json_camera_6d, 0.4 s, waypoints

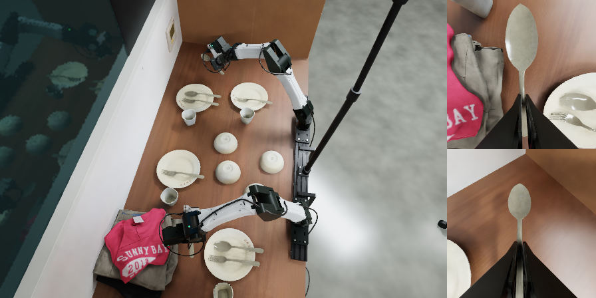R -50 -472 1659, -39 -4 92, 79 -54 31, 11. L -127 336 1167, -13 33 94, 99 0 14, 10. Camera 1252, 0 -53 -85
{"right": {"position": [-0.050, -0.472, 1.659], "rotation": [-0.481, -0.843, -0.240, 0.786, -0.536, 0.308], "gripper": 0.011}, "left": {"position": [-0.127, 0.336, 1.167], "rotation": [-0.046, -0.946, 0.322, 0.991, -0.002, 0.137], "gripper": 0.010}}

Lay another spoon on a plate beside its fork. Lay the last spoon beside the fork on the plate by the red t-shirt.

{"right": {"position": [0.088, -0.441, 1.602], "rotation": [-0.738, -0.582, -0.341, 0.460, -0.804, 0.377], "gripper": 0.000}, "left": {"position": [-0.118, 0.201, 1.206], "rotation": [-0.610, -0.767, 0.199, 0.779, -0.534, 0.329], "gripper": 0.000}}
